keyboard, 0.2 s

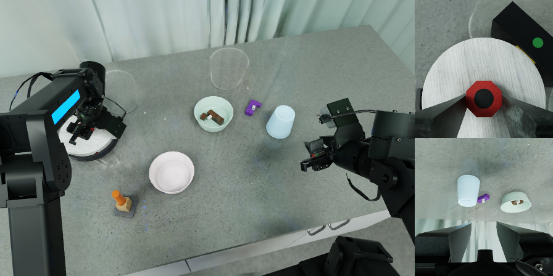R 243 500 293, -24 70 67, -94 1 -35, 36. L -347 650 428, -42 90 11, 28 1 96, 40. Camera 713, 1 85 52, 100 -1 0

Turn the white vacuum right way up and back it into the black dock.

L> d1 s1 z26
